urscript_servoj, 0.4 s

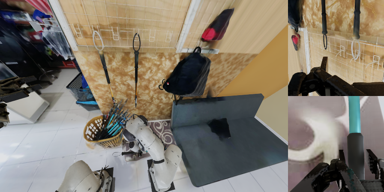R joints 41 64 -9 -131 -86 173 34, 203 -142 154, -7 -36 -93, -100 7 5, 38. L joints -48 -76 41 -118 -11 125 43, 369 386 1189, 65 -76 -5, 76 65 -2, 88. Camera -30 -20 1462, 68 -18 -71, -18 -98 9
servoj([0.7167, 1.1250, -0.1547, -2.2788, -1.4984, 3.0205, 0.5931]) # right
rq_move(144) # right
servoj([-0.8342, -1.3275, 0.7148, -2.0632, -0.1858, 2.1860, 0.7556]) # left
rq_move(0) # left

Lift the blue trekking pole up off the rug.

servoj([0.7167, 1.1236, -0.1550, -2.2777, -1.4983, 3.0178, 0.5929]) # right
rq_move(255) # right
